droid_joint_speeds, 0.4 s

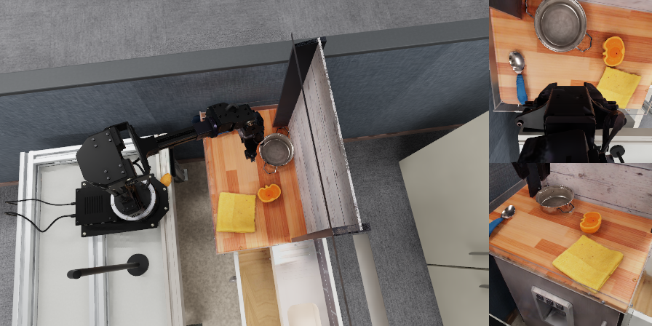R joints 18 4 11 -7 72 14, 304 80 143, 4 -8 -100, 11 -99 8, 37. Camera 262 -163 887, 4 26 -96, 99 -13 0

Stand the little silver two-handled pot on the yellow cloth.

[0.24, 0.66, -0.27, -0.21, -0.37, -0.49, 0.33]
